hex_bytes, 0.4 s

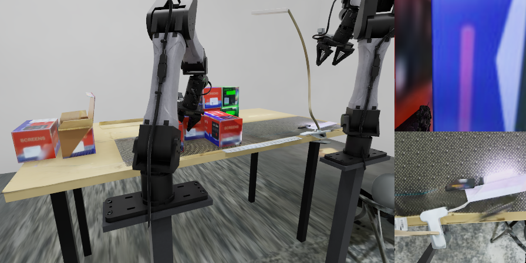R 548 -48 945, -17 89 43, 93 0 37, 94. L -53 194 788, -29 94 17, 90 21 38, 40. Camera 254, 0 26 97, 100 0 0

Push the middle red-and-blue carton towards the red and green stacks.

80080080080080080000080A8DE7A56847BF7B1FFF
